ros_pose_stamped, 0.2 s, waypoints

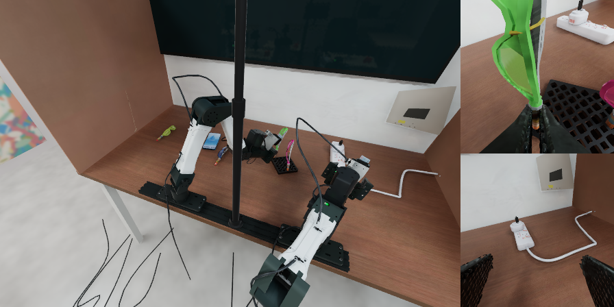R 232 -331 178, 94 -33 -11, -34 -93 -12, 91. L 398 -42 65, 76 -51 -41, -59 -80 -8, 10. Camera -390 -125 675, 72 29 -63, 38 -93 0
right_pose: {position: {x: 0.2322, y: -0.3312, z: 0.1783}, orientation: {x: 0.727, y: -0.169, z: 0.662, w: 0.071}}
right_gripper: {position: 0.0911}
left_pose: {position: {x: 0.3975, y: -0.0420, z: 0.0653}, orientation: {x: 0.790, y: -0.282, z: 0.527, w: 0.135}}
left_gripper: {position: 0.0097}

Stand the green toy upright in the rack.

right_pose: {position: {x: 0.2322, y: -0.3312, z: 0.1780}, orientation: {x: 0.727, y: -0.169, z: 0.662, w: 0.071}}
right_gripper: {position: 0.0912}
left_pose: {position: {x: 0.3944, y: -0.0433, z: 0.0561}, orientation: {x: 0.794, y: -0.281, z: 0.522, w: 0.134}}
left_gripper: {position: 0.0000}
